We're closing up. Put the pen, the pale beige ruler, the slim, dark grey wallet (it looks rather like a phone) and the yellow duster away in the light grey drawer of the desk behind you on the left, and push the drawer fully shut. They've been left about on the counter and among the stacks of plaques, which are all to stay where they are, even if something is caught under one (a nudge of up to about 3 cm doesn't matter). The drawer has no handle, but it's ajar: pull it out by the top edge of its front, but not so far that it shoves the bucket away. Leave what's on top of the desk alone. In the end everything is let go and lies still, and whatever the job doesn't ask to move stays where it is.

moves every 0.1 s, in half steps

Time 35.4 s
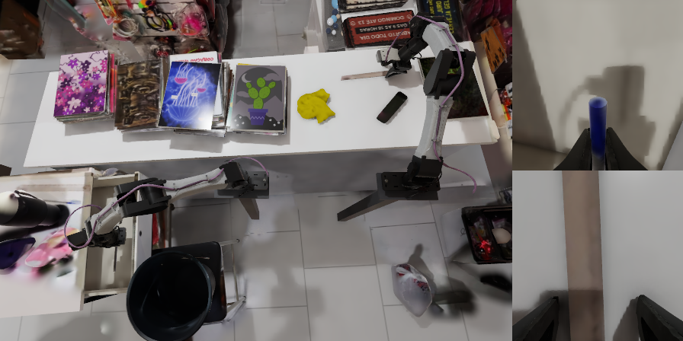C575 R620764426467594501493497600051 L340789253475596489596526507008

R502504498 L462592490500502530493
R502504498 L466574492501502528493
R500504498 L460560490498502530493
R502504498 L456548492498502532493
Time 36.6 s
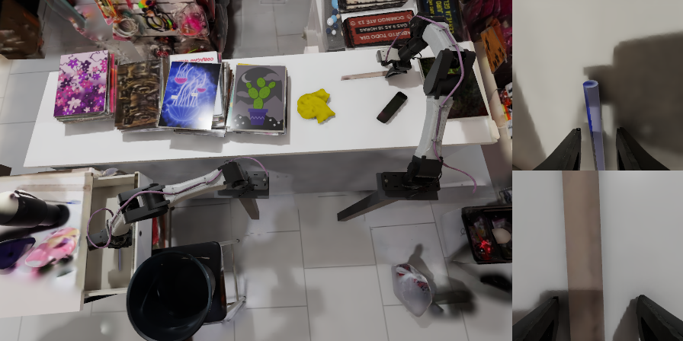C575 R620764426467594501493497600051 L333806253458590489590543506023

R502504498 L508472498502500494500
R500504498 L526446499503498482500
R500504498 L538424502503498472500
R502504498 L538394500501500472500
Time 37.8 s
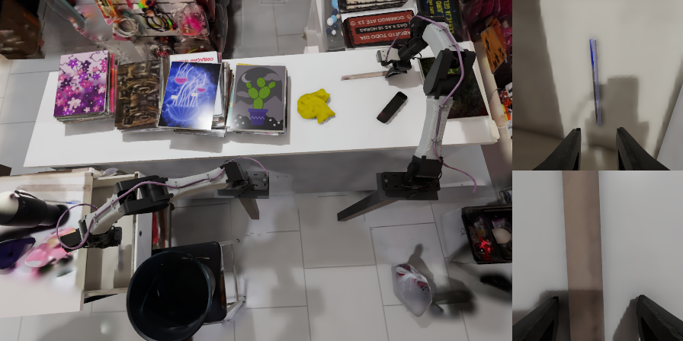C575 R620764426467594501493497600051 L342777254475597492596526508023

R500504498 L536438504497502490500
R500504498 L532436502496502494500
R502504498 L528436499496502496500
R502504498 L524440499
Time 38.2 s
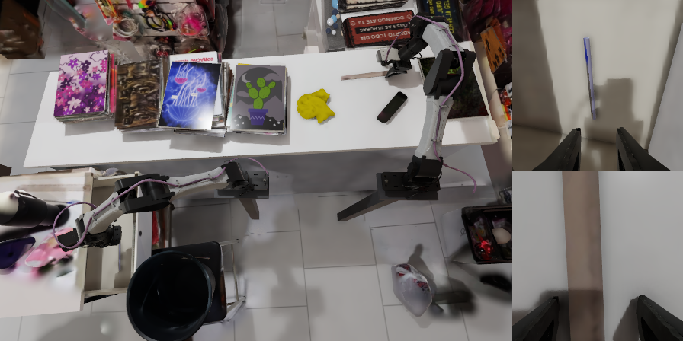C575 R620764426467594501493497600051 L344772254477597492597524508023

R502504498 L522446499
R502504498 L522450501
R502504498 L522452501
R502504498 L522450501
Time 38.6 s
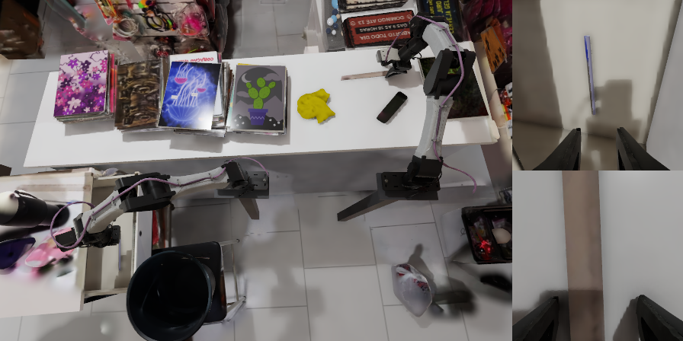C575 R620764426467594501493497600051 L345769255477597492597523508023

R502504498 L520454499
R502504498 L518458499
R502504498 L518464499
R500504498 L518466499
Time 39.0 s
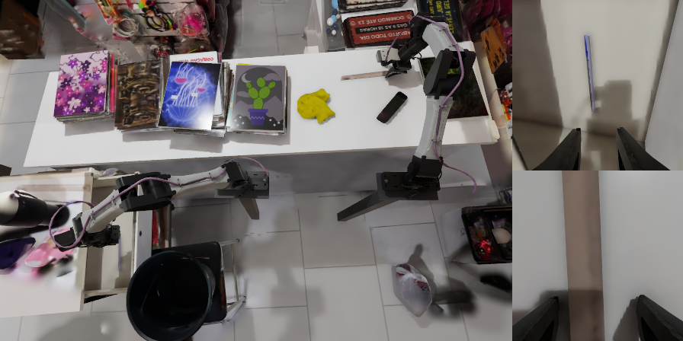C575 R620764426467594501493497600051 L345768255477597493597523508023

R500504498 L516466499
R502504498 L514466499
R502504498 L510468497
R502504498 L506480496
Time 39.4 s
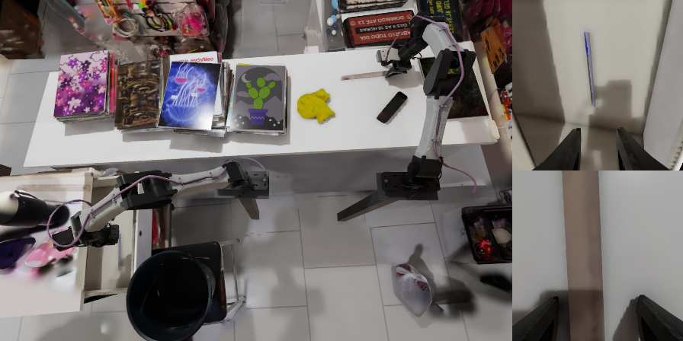C575 R620764426467594501493497600051 L346763254477597491597524507023

R502504498 L506496498
R502504498 L506508500
R502504498 L506510502
R502504498 L502508502
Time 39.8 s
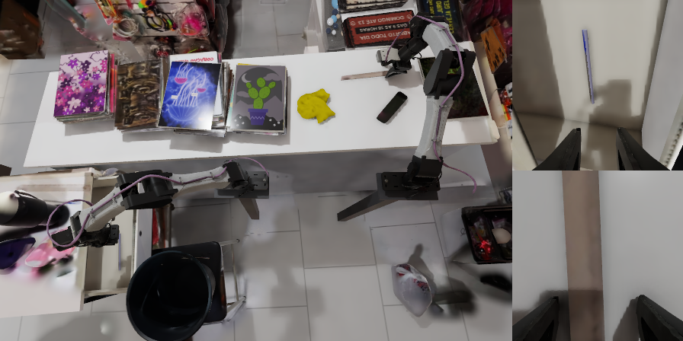C575 R620764426467594501493497600051 L347763254478597491597522507023

R502504498 L500506502
R502504498 L498504500
R502504498 L498502500
R502504498 L498504500
R500504498
R502504498
R502504500
R502504498
R502504498
R502504498
R502504498
R502506492500498500486
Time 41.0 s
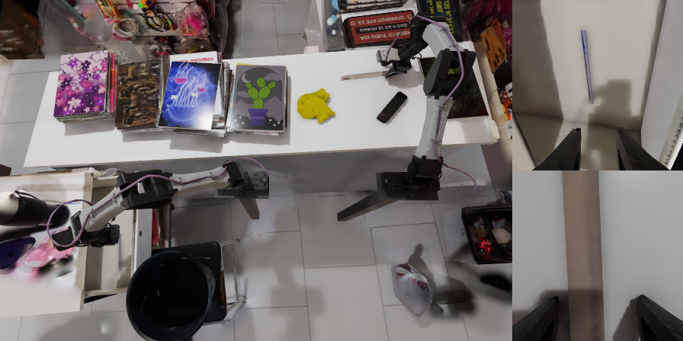C575 R621764426467594500493497600049 L347763254478597491597522507023

R503506486500498500486
R503506486502498500492
R502506494504496496473
R502506494502496496473
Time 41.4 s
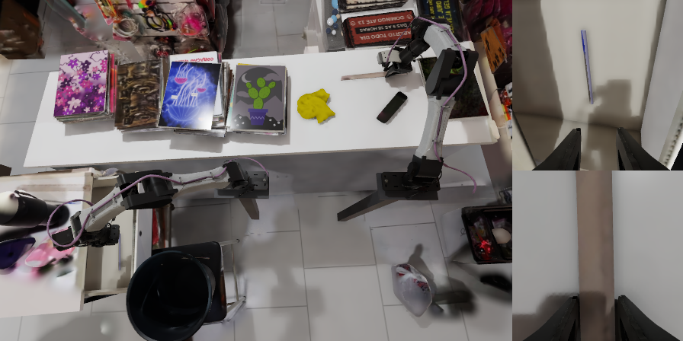C575 R621765424465594499494499600024 L347763254478597491597522507023

R502506502504496496485
R502506504504496496490
R502506504504496494490
R502506504504496494490
R502506504504496494490
R502506504504496494490
R502506504504496496490
R502506504504496496490
R502506504504496494490
R502506504504496494490
R502506504504496494490
R502506504504496494490
R502506504504496496490
R502506504504496496490
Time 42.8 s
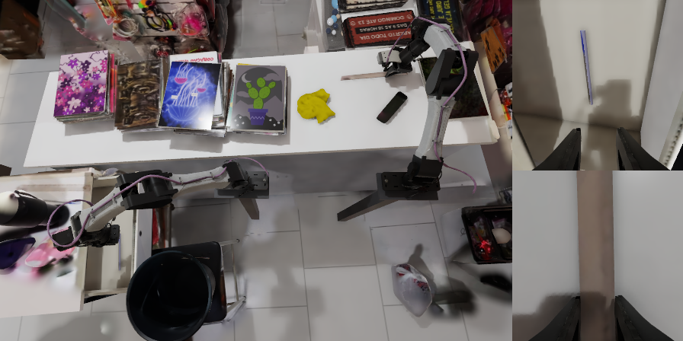C575 R621765424465594499494499600022 L347763254479597491597522507023

R502506504504496494490
R502506504504496494490
R502506504504496494490
R502498504504496494490 L517490523500498498538
R502488502504496496490 L536480546500494498538
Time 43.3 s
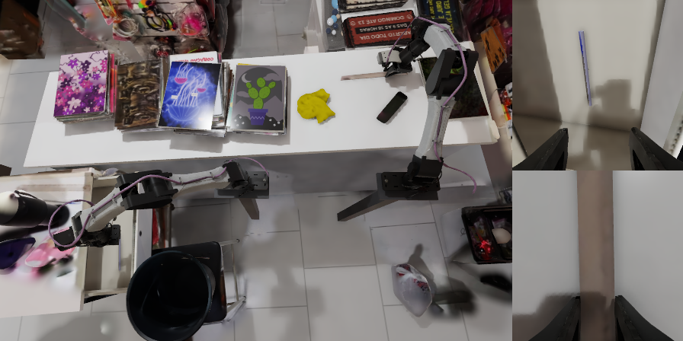C575 R621765424465594499494499600022 L350766255481598492598520508051

R500480502504496496490 L551466565500494498520
R500478502504496494490 L527438549496494506500
R496466498504496494490 L508414544493494514500
R490452493504496494490 L512416545491492516500
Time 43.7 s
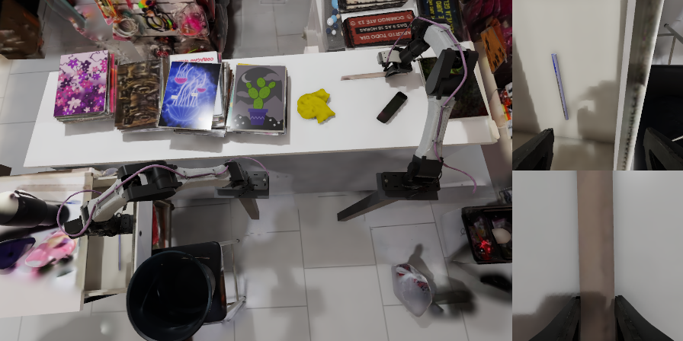C575 R621765424465594499494499600022 L357765264485599494598515509061

R485440489504496496490 L535428556493490510500
R485438489504496496490 L530440546494492506500
R475422485506500496490 L524440547494490508500
R467408486510502497490 L528440547496490508500
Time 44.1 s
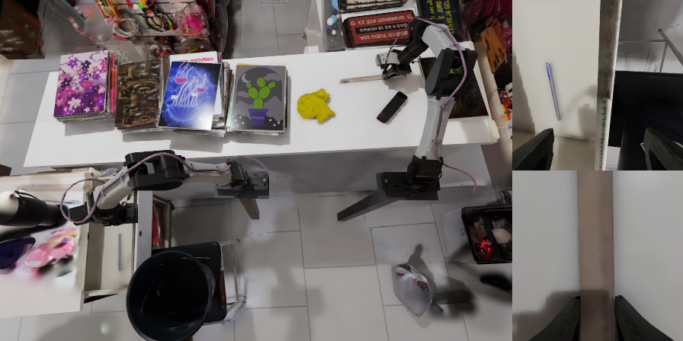C575 R619764419466594493493504600022 L364759274486599493598515513061

R461392484514504497490 L547440559496488504500
R466392502520504499490 L532442548496492506500
R462390502522510499490 L534442548496490506500
R456396498522516499490 L539446550496490504500
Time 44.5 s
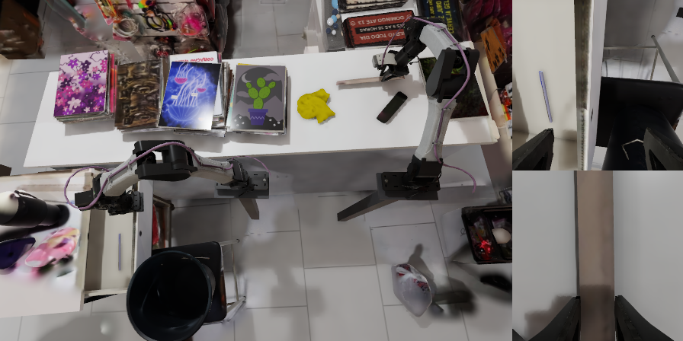C575 R613758413467594491495508600022 L370754282486599493598515516061

R445400487522518499490 L553446559496488502500
R450406503526516501490 L542448548496492502500
R448410507528520501490 L542448548496490504500
R446418505528526501490 L545450550496490502500
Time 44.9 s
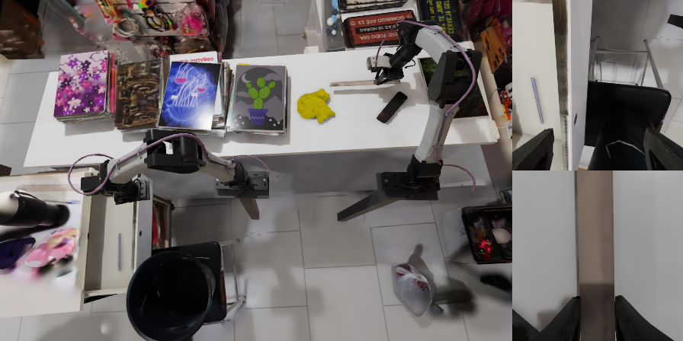C575 R606754406468595492502509600022 L377750291487599493597514518061

R436422495526530501490 L559450559498488500500
R442422507528524503490 L548454549498490502500
R439420511530526504490 L548452549498490502500
R441424509530530504490 L551454551498488500500
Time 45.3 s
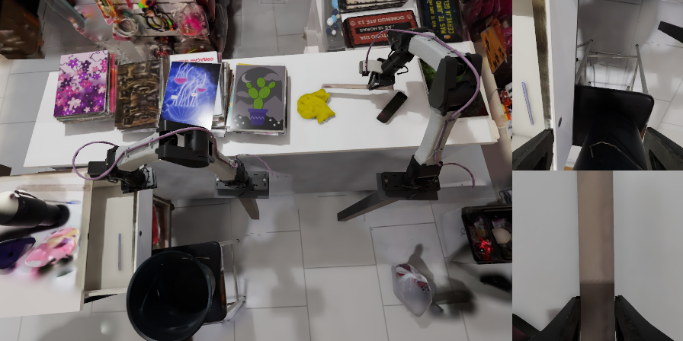C575 R598752401469595495511509599022 L383746300488599494597513521061

R434424495528534503490 L559454557498488500500
R442424505528528505490 L550458549498490500500
R437422509530530508490 L554458545498488500500
R437424509530532508490 L556458547496488500500
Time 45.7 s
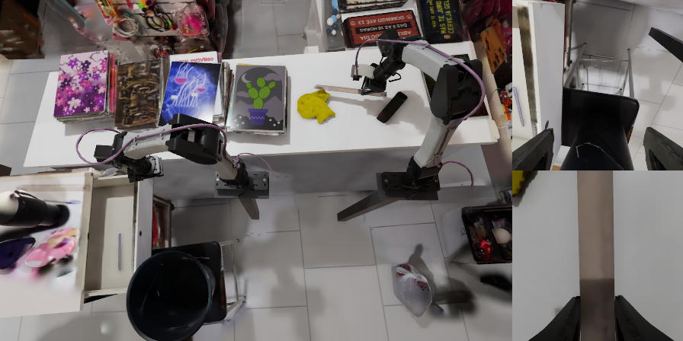C575 R589750394471596499523508597022 L390742309490599494597511523061

R430426496528536507490 L565456555496486498500
R438426505528528507490 L554458547498490500500
R436424507530530510490 L554460543498488500500
R436424505528532509490 L558460543498486500500
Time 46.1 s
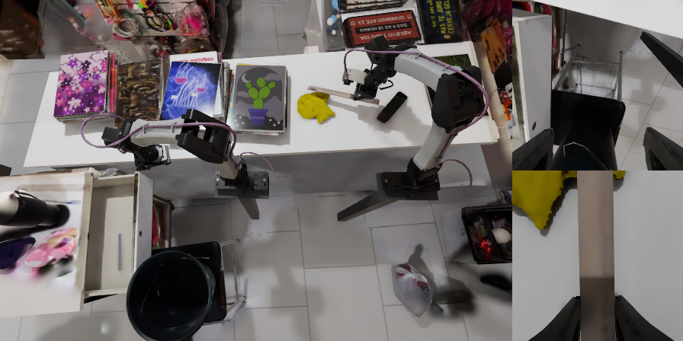C575 R581748387475597503537507593022 L398737319492599494596510527061

R430424494528536509490 L565458553498486498500
R436424503527530511490 L556462543498488500500
R434424503527532513490 L556462541498486500500
R434424503527534515490 L556458543498486500500
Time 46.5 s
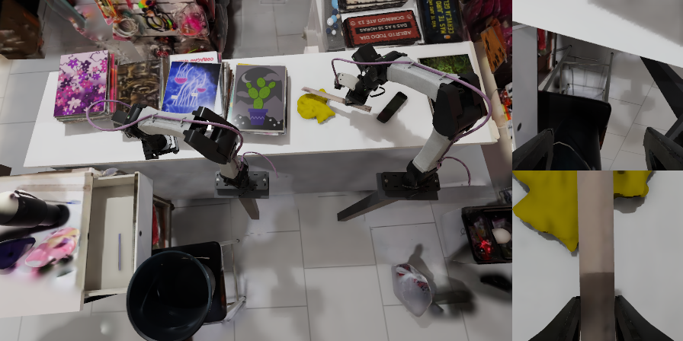C575 R573746381478597506546505589022 L405734326494600494595508529061

R426424494527536515490 L561454553500486500500
R432424498527530515490 L548454543500488502500
R430422498527532517490 L546452542502484504500
R430422498525534517490 L548450549504484504500
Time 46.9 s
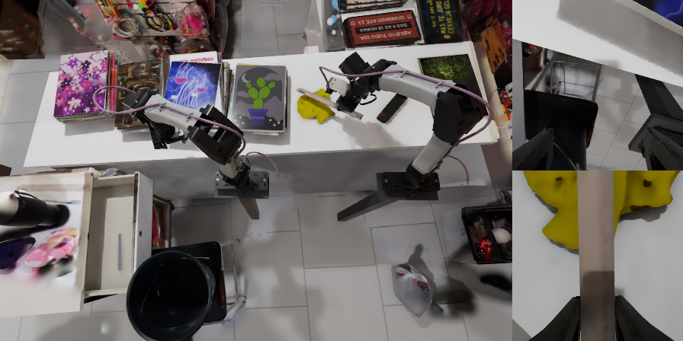C575 R564745375482598511558502581022 L414730336497600492595505532061

R422420492525538517490 L557450559504486504500
R430418496525530519490 L548454549504488504500
R428414498525532521490 L550458545504486504500
R422408500525536521490 L556462545504484502500
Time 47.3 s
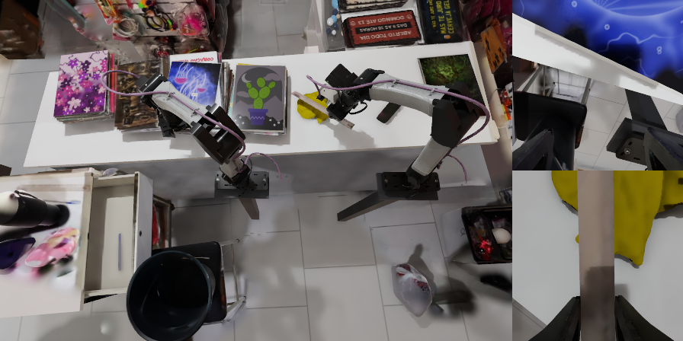C575 R556744367486598514567499574022 L422727345498600492594504535061

R412406495527538523490 L563462553504484502500
R422414498525530523490 L552466543506486502500
R447430511519524521490 L552472539506484502500
R471440525517518519490 L558478537504484502500
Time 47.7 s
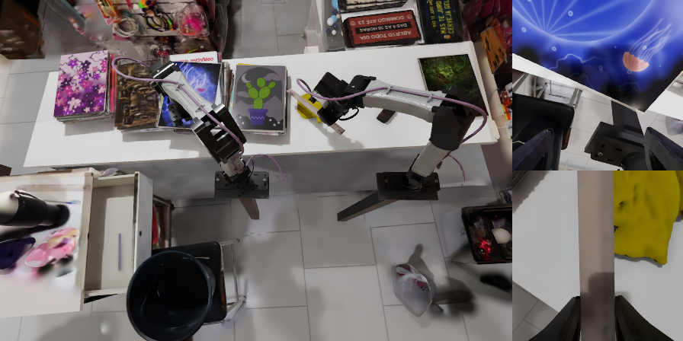C575 R548740362486597519574498568022 L429725352499600493593503538061

R476442533517514519490 L570478546504486502500
R474440533519508519490 L556478537504488500500
R472440531519506521490 L556478533504484500500
R470440531519504521490 L562480531504482500500
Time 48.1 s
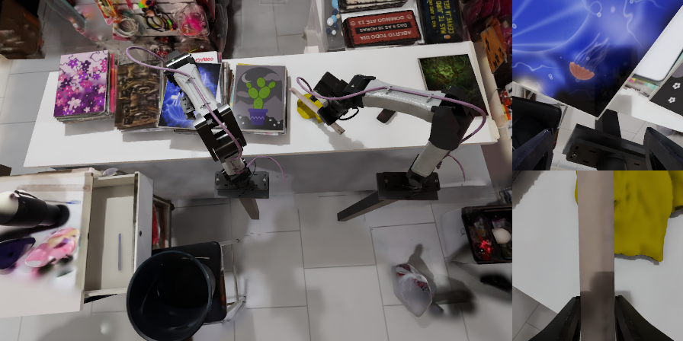C575 R549740363487597520577497564022 L440724360501600494591502541061

R472442529517502521490 L576484536504486500500
R477448523515502517490 L563484527504488500500
R485460515511502513490 L561484523504484500500
R494480508506500506490 L565482525504484500500
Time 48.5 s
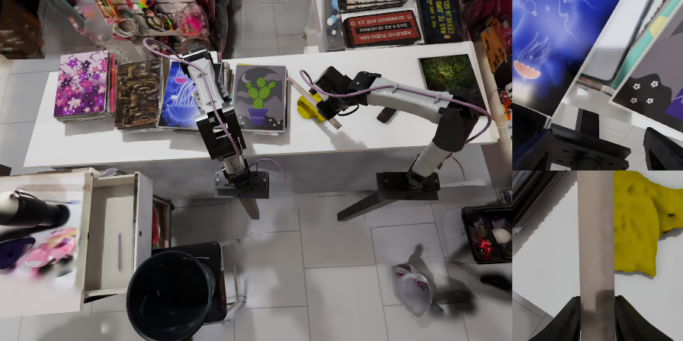C575 R545733366480594527578498563022 L450724364502600495590500543061

L579482530504486500500
R502506498 L565482523504488500500
R502506498 L563482521504484500500
R502506498 L567482521504484500500
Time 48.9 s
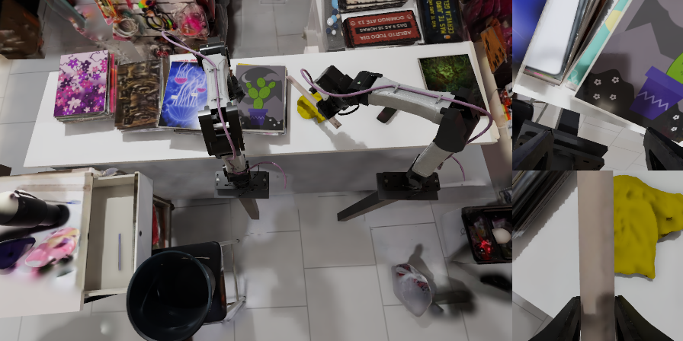C575 R545732367479594528578498563022 L464724369504600495589499546061

R502506498 L577482528504484498500
R502506498 L563482523504486498500
R502506496 L561482523506484498500
R502506496 L567482525506486500500
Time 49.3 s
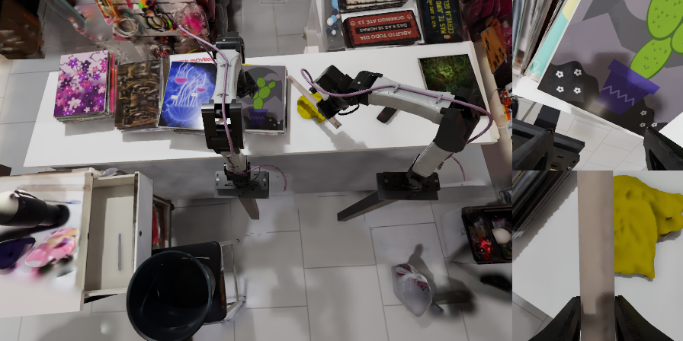C575 R545732367479594528578498563022 L475724372506600494587498550061

R500506496 L581482530508486500500
R500506496 L567482527508488498500
R500506496 L565482527508486498500
R500506496 L567482529508486498500
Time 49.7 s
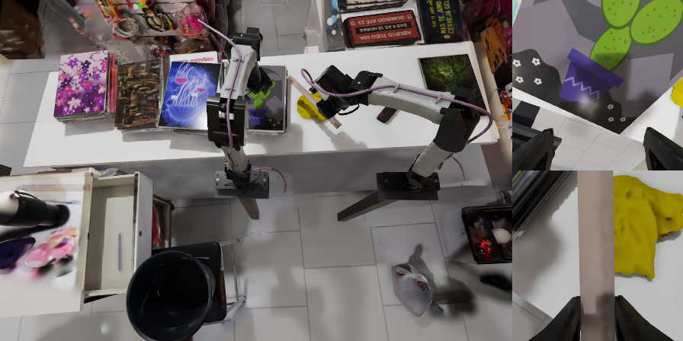C575 R545732367479594528578498563022 L486723375507600495585497552061

R502506496 L578482534508486498500
R500506496 L567484527508488498500
R500506498 L565482527508486498500
R500506498 L569480528508486498500
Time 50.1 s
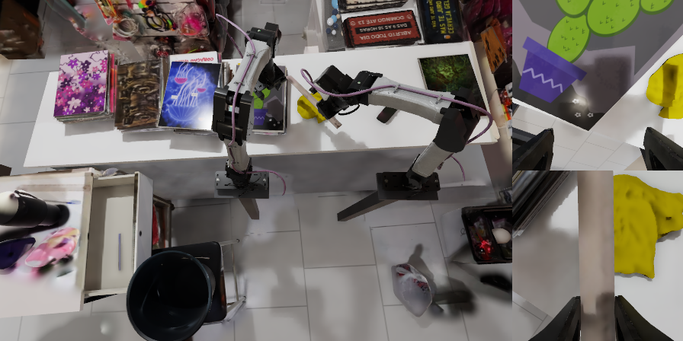C575 R545732367479594528578498563022 L497723378508600496584495555061

R500504498 L580480532508488498500
R500504498 L567482523506490498500
L565484523506490496500
L569484524506488496500
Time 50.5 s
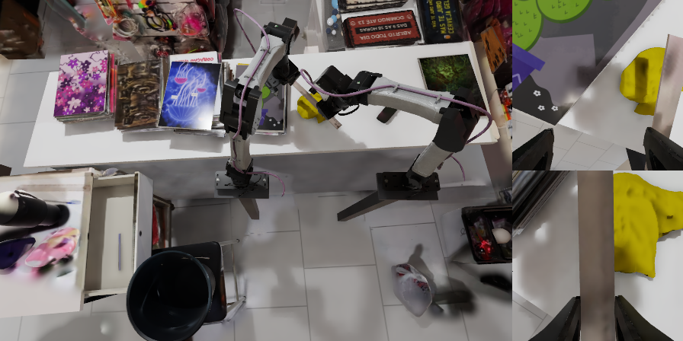C575 R545733367480594527578498563022 L510723383510599497581493558061

L581484530506488498500
L563486519504490498500
L559504513498492500500
L550514507494492502500
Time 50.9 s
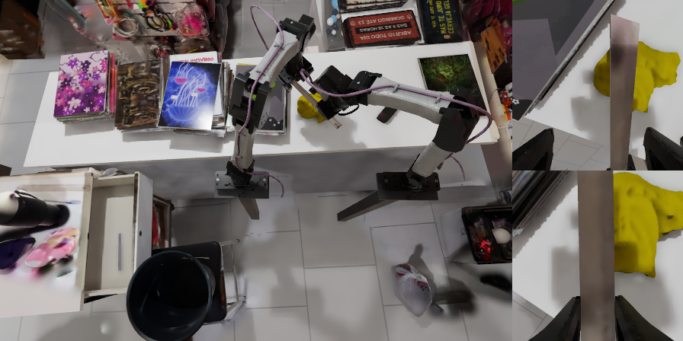C575 R545733367480594527578498563022 L521724386512599497579492560061

L548518508494492504500
L536524500494496504500
L522522493496496504500
L512518497498498502500
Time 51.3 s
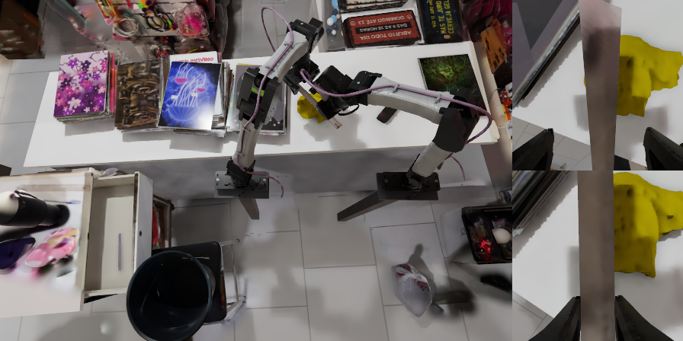C575 R545733367480594527578498563022 L527729387510599493578496562061

L508520498
L506522496498500504500
L504522496
L506518496498500504500
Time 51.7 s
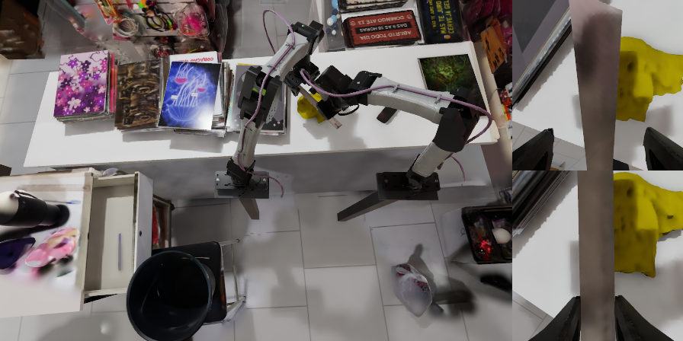C575 R545733367480594527578498563022 L528733387510599491578498563061

L506516494
L506516494498500504500
L504512494
L502508494
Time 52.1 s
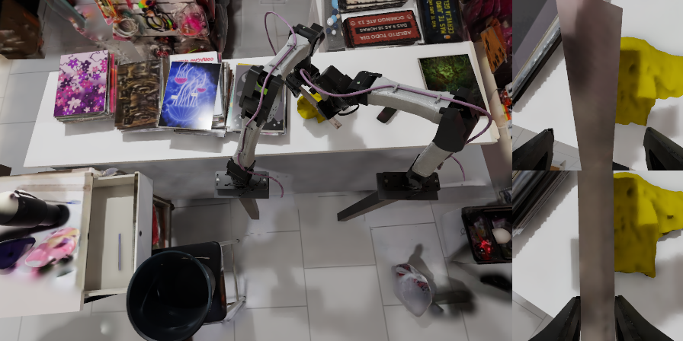C575 R545733367480594527578498563022 L528735387509599490578499563061

L502502494
L500500494
L500498494
L500498494
L500498496
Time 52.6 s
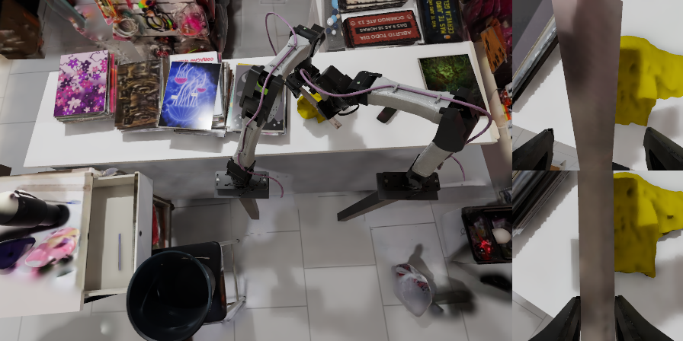C575 R545733367480594527578498563022 L529736387509599490578499563061

L498498498
L498496498
L496496500
L496496500
L496496500
L496496500
L496496500
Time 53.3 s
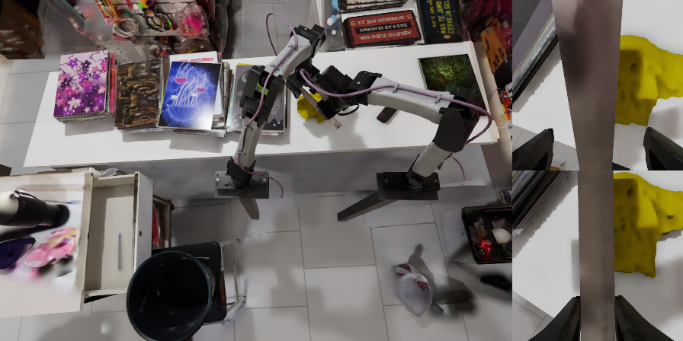C575 R545733367480594527578498563022 L529736386509599490578500563061

L498498498500500500460
L498496498500500500460
L498496498500500500469
L500496500500500498489
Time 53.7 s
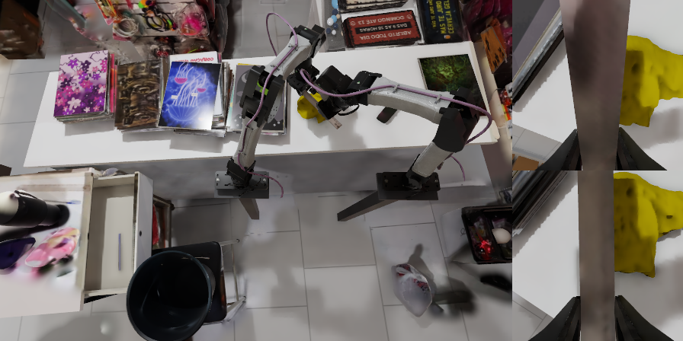C575 R545733367480594527578498563022 L529736386508599489578500563021

L500496500500500498491
L500496500500500498491
L502496500500500498491
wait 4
R500500500500500500535
R500500500500500500535
